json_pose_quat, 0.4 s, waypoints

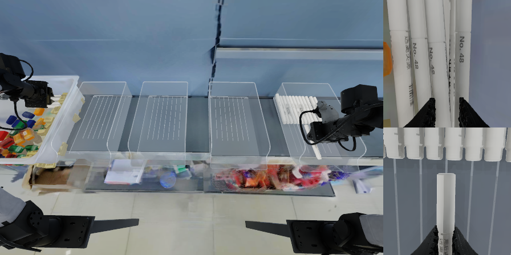R 312 -451 20, 24 0 -97, -1 -100 0, 12. L 476 607 36, 45 27 -85, 88 1 47, 22. Camera 46 -13 560, 49 2 -87, 2 -100 -1
{"right": {"position": [0.312, -0.451, 0.020], "rotation": [0.001, 0.993, -0.004, 0.122], "gripper": 0.012}, "left": {"position": [0.476, 0.607, 0.036], "rotation": [0.079, 0.654, 0.705, 0.263], "gripper": 0.022}}

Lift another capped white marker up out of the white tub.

{"right": {"position": [0.311, -0.451, 0.020], "rotation": [0.000, 0.992, -0.001, 0.122], "gripper": 0.027}, "left": {"position": [0.472, 0.605, 0.031], "rotation": [0.072, 0.653, 0.711, 0.252], "gripper": 0.016}}
